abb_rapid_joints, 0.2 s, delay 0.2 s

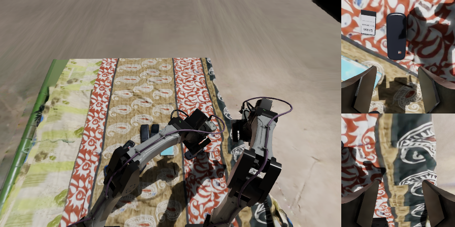R joints -29 107 94 -61 -7 -23, 342 -409 145, 31 -3 -95, -9 -100 0, 70. L joints -49 133 124 -52 5 11, 346 -183 113, 25 -42 -87, -87 -49 -2, 67. Camera -59 -61 881, 62 -2 -79, -2 -100 1
T_ROB_R: MoveAbsJ [-28.8,106.6,94.2,-60.9,-7.0,-22.6], vmax, fine, tool0;
T_ROB_R: g_MoveTo 70.0;
T_ROB_L: MoveAbsJ [-49.3,132.8,123.6,-51.9,4.7,10.5], vmax, fine, tool0;
T_ROB_L: g_MoveTo 67.1;

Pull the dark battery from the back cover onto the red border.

T_ROB_R: MoveAbsJ [-28.8,106.6,94.3,-60.9,-7.0,-22.6], vmax, fine, tool0;
T_ROB_L: MoveAbsJ [-49.1,132.5,124.6,-53.5,4.8,10.7], vmax, fine, tool0;
T_ROB_L: g_MoveTo 67.9;
